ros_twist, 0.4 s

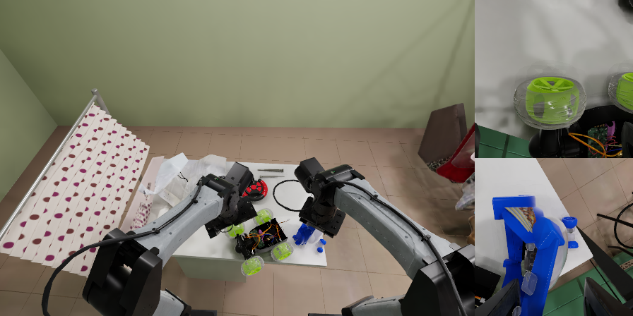R 234 -158 124, 7 -14 -99, -55 -83 7, 45. L 256 91 99, 19 -7 -98, 42 -89 15, 97. Camera -84 54 788, 65 3 -76, 3 -100 -1

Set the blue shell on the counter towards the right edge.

right_twist: {linear: {x: -0.001, y: 0.000, z: -0.007}, angular: {x: 0.00, y: 0.00, z: -0.01}}
right_gripper: {position: 0.046}
left_twist: {linear: {x: 0.000, y: 0.000, z: 0.000}, angular: {x: 0.00, y: 0.00, z: 0.00}}
left_gripper: {position: 0.098}
